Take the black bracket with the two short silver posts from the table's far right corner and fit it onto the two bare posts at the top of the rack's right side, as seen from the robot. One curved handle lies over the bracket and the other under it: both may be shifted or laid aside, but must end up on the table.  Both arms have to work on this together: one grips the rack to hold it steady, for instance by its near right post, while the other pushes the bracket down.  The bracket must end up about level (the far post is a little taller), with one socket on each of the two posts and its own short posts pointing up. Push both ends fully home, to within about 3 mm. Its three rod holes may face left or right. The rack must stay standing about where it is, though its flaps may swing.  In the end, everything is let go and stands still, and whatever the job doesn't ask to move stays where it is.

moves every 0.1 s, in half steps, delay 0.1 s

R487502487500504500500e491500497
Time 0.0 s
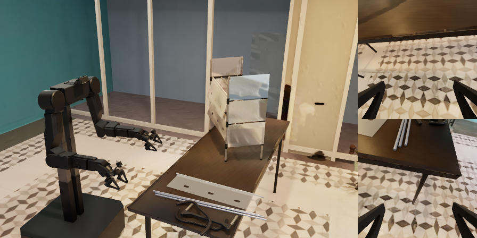C521 R414756649575556466469485406099e300729679 L458753778583553482468518407099e348730821

R452506457505516503500e468496492
R400506411508534506500e436490477
R339504367509548508500e396480464
R301496352509554510500e373466457
R280474352509560508500e363452454
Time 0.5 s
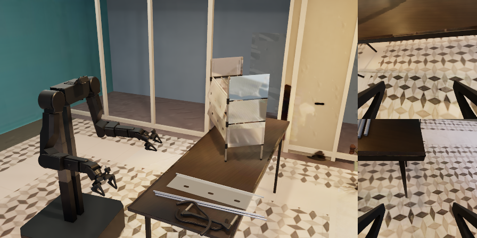C521 R393758631562562452446490416099e288726674 L458753778583553482469518407099e348730821

R276446364510560505500e362434450
R285426387511556503500e365418447
R305408410509550501500e375406446
R337400437509542501500e393398448
R371402464510534499500e413398452
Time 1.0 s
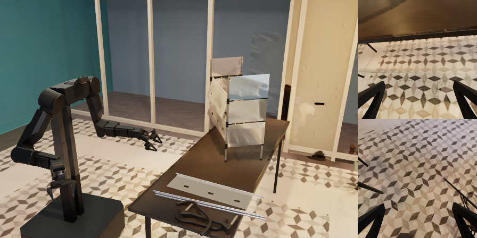C521 R339746601529573437411496454099e257709662 L458753778583553482468518407099e348730821

R404410483512526498500e431404457
R432424497511518501500e450416464
R459442505508510499500e468436473
R480464509504504499500e481460485
R490484507e490482495
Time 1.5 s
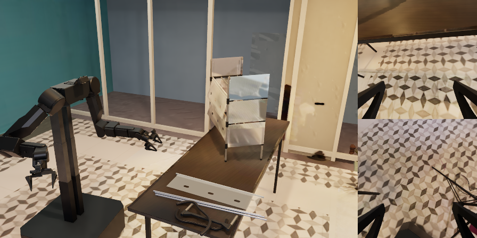C521 R319729597516579440404500473099e244690653 L458753778583553482468518407099e348730821

R498498507
R497500505
R497500505
R497500505
R497500505
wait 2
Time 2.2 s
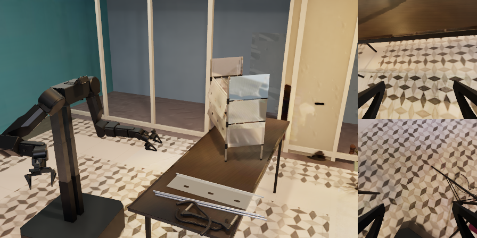C521 R318728598516579441404500473099e243688652 L458753778583553482468518407099e348730821

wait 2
B505499502
B510498505
B515498508
B519497510
B520496510
B520496511
B520496511
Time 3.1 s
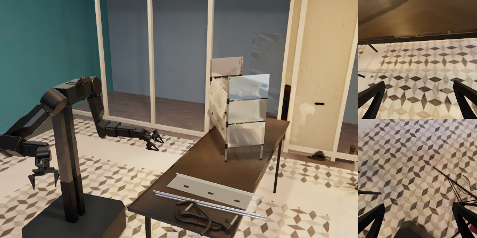C521 R324728597517579441404500472099e248688650 L461753779583553483470518406099e351730821

B520496511
B520496511
B520496511
B520495511
B520495511
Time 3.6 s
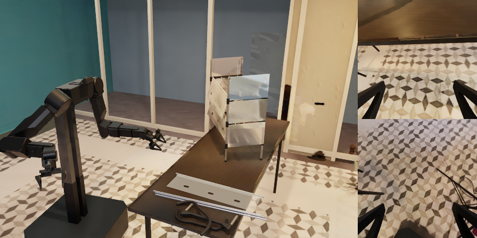C521 R334728595519579442405500469099e256688646 L466753781584553485472518406099e355730820

B521495511
B521496511
B521496510
B520496511
B520496511
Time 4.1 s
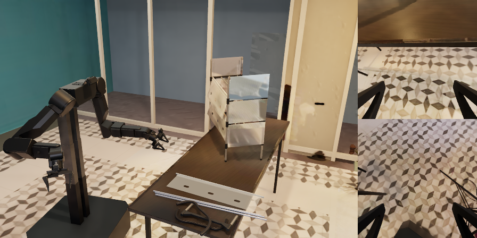C521 R344728594520579442406500467099e265688642 L471753783584553488475518405099e359730819

B520496511
B520496511
B520496511
B520495510
B520495510
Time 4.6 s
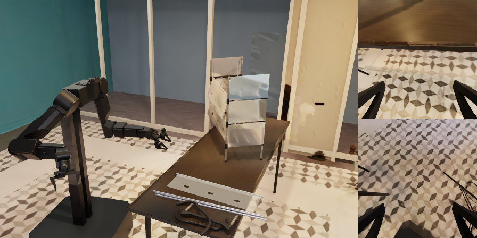C521 R354728593522579443407500464099e274688639 L476753785584553490478518404099e363730818

B520495511
B520496511
B520496511
B520496511
B520496511
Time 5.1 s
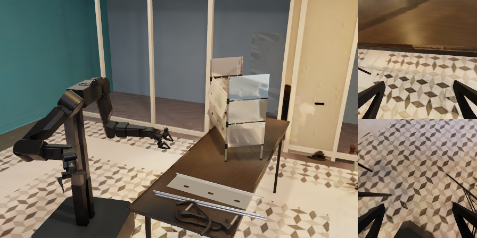C521 R363728592523579443408500462099e282688636 L480753787584553492480518404099e366730817

B520496511
B520495510
B520495511
B520495511
B520495511
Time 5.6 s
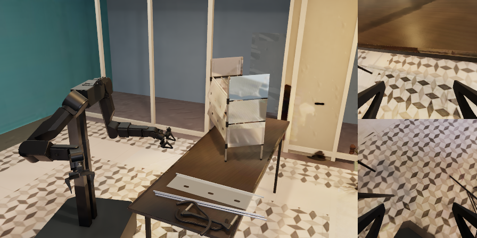C521 R374728591525579444409500459099e291688633 L485753790585553495483518403099e370730816

B520496511
B520496511
B520496510
B520496510
B520496511
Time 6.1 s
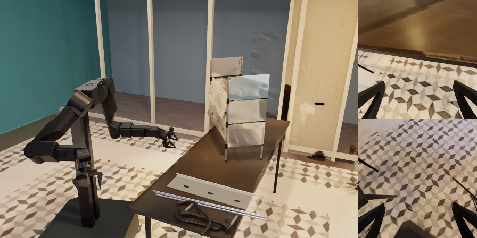C521 R384728591526579445410500457099e300688630 L490753792585553497485518403099e374730816

B520496511
B521496511
B520496511
B521496511
B520497511
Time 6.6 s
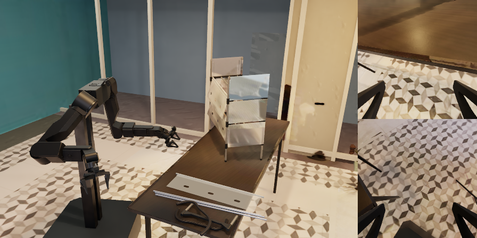C521 R394728590528579445411500454099e309688628 L494753795585553499488518402099e378730815

B520497511
B520497511
B520497511
B521497510
B521497510
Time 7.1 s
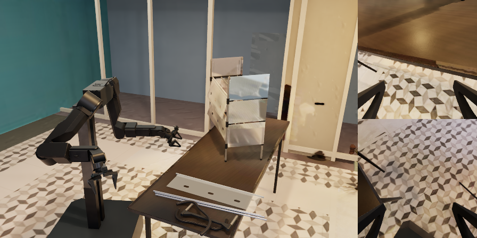C521 R404728590529579446412500452099e318688625 L499753798585553502491518402099e382730814

B521498510
B521498511
B520498511
B520498511
B520497511
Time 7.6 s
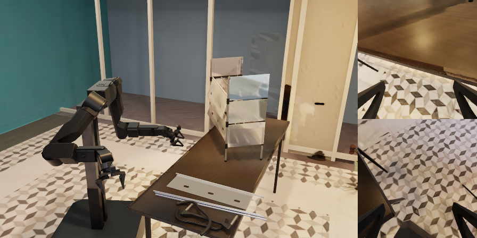C521 R414728591531579447414500449099e327688623 L503753801585553504493518402099e386730814

B520497511
B521497511
B521498511
B521498511
B521498511
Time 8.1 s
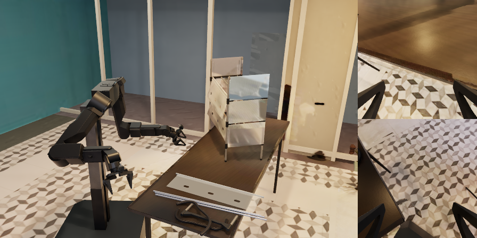C521 R424728591532579448415500447099e337688622 L507753804585553506496518402099e390730814

B520498510
B520497510
B520497510
B520497511
B521497511
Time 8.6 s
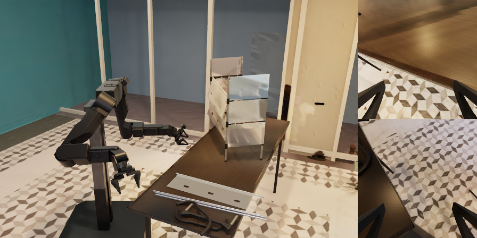C521 R434728592534579449417500445099e346688620 L512753807584553508499518402099e394730814

B521498511
B521498511
B521498511
B521498511
B520497511
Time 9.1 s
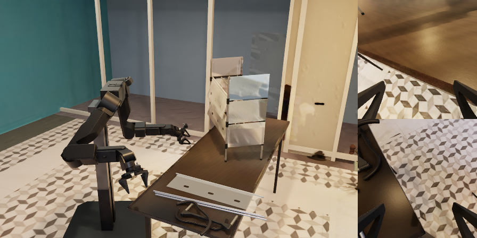C521 R444728594535579450418500442099e355688619 L516753810584553511502518402099e398730814

B520497511
B520497511
B521497511
B521498510
B521498510
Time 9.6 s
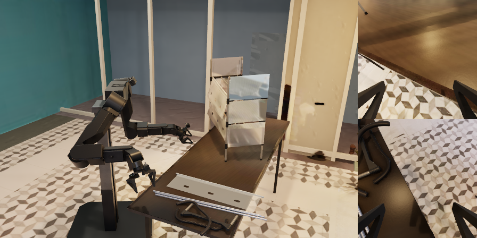C521 R454728595536579451420500440099e364688618 L520753814584553513504518402099e402730814

B521498510
B520497511
B520497511
B520497511
B520497511
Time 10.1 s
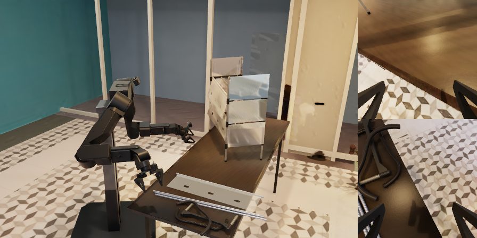C521 R464728597538579452421500438099e374688618 L524753817583553515507518402099e406730815

B521498511
B521498511
B521498511
B521497511
B521497510
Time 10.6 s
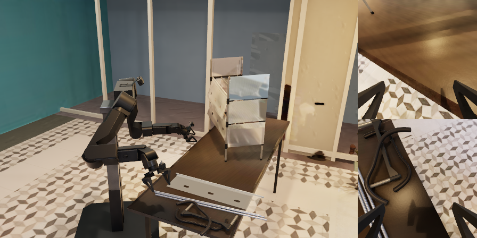C521 R474728599539579453423500436099e383688617 L528753821583553518510518402099e410730815

B521497510
B520497511
B520497511
B520497511
B520497511
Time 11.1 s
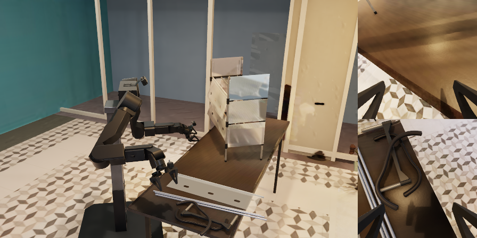C521 R484728602540579454425500434099e392688617 L531753824582553520512518402099e414730816

B521498511
B521498511
B521498511
B521497510
B521497510
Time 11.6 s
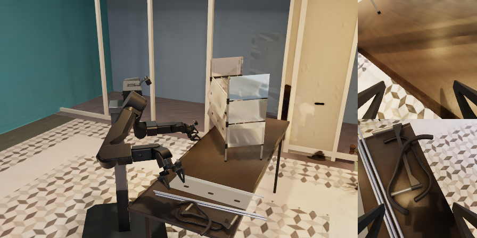C521 R494728604542579455427500432099e402688617 L535753828582553522515518403099e418730816

B521497510
B520497511
B516498508
B511499505
B506500502
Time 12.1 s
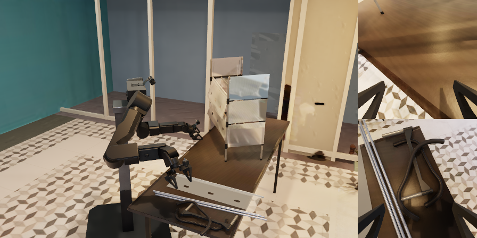C521 R503728607543579456428500430099e410688618 L538753832581553524517518403099e421730817

hold
hold
hold
R518522491506510503481
R538544483511522506481
